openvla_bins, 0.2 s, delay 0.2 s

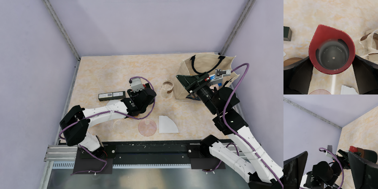R 181 -67 687, -47 -78 41, 43 21 88, 85. L 10 -9 919, 2 -55 83, 93 -29 -22, 75. Camera 942, -4 -51 -86

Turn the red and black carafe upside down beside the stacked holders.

120 119 125 128 119 154 253 124 137 128 128 151 112 100
